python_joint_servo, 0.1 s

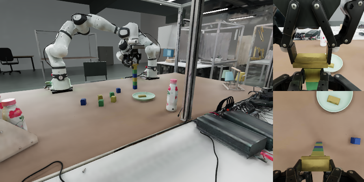R joints -71 -36 124 -92 30 114 47, 299 84 241, 7 2 -100, 1 -100 -2, 63. L joints 21 -50 -100 -142 53 149 -134, 298 80 210, 96 0 -28, 0 -100 0, 32. Camera 1441 -610 386, -81 51 -29, 53 85 0
right.servo_j([-1.239, -0.632, 2.156, -1.605, 0.524, 1.995, 0.814])
right.gripper.move(0.063)
left.servo_j([0.368, -0.867, -1.752, -2.483, 0.926, 2.596, -2.335])
left.gripper.move(0.032)

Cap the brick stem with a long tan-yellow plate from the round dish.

right.servo_j([-1.237, -0.622, 2.160, -1.611, 0.501, 1.993, 0.829])
right.gripper.move(0.023)
left.servo_j([0.375, -0.865, -1.759, -2.481, 0.923, 2.598, -2.333])
left.gripper.move(0.000)
